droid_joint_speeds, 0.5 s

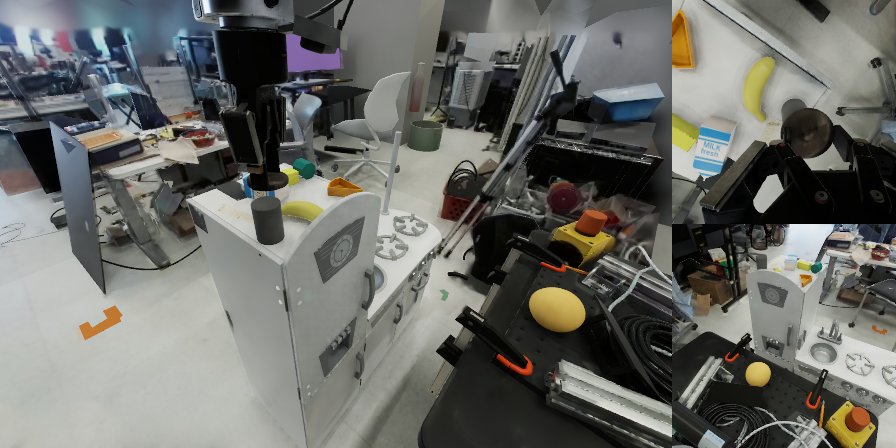R joints 11 31 16 -93 -7 123 -11, 625 290 215, -1 4 -100, -63 77 4, 50. Camera 313 466 373, 58 -58 -57, -70 -71 1

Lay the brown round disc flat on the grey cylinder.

[0.01, 0.05, -0.01, 0.01, -0.01, 0.04, 0.02, 0.89]
